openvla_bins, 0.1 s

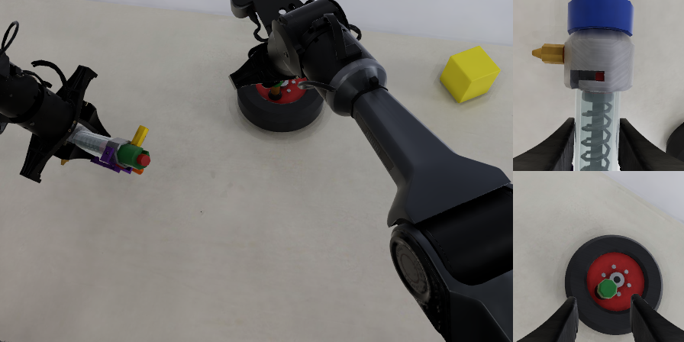R 29 -157 726, -17 -9 98, 88 -46 11, 40. L -235 -40 736, 36 35 87, 41 -89 19, 30. Camera 722, 0 -49 -87

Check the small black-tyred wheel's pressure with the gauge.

129 129 131 125 129 134 105 128 128 128 128 128 128 0
